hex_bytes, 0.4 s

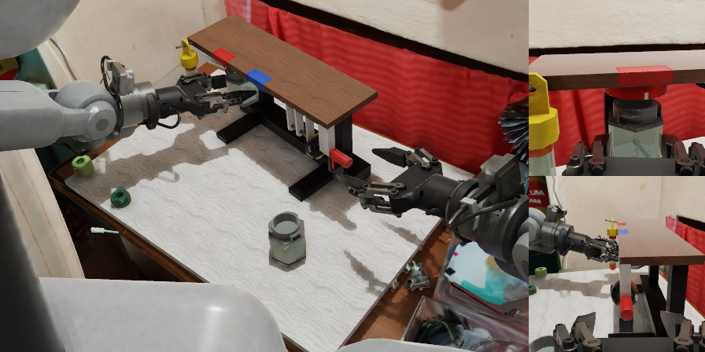R 69 568 581, -62 26 74, 77 0 64, 72. L -107 602 844, 85 23 47, 49 -1 -87, 52. Camera 736, -8 70 71, 99 12 0

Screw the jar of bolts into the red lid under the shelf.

8008008008008008002FF8438027F37D28048187FD
